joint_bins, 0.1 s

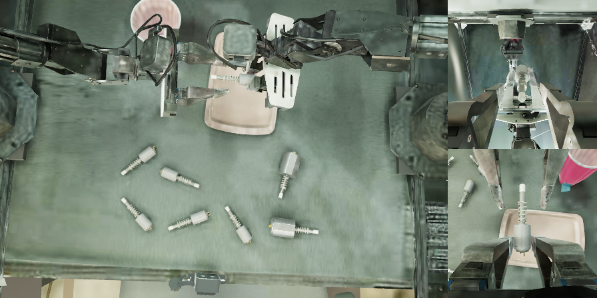R joints -9 -8 26 6 45 -12, 45 -69 172, 0 47 -88, 100 0 0, 21. L joints 9 5 46 12 -45 -8, 45 -19 179, 1 -99 -14, 100 1 0, 43. Camera -225 -29 930, 19 0 -98, 4 -100 0

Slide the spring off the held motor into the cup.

128 128 128 128 128 128 42 128 129 127 127 128 128 209
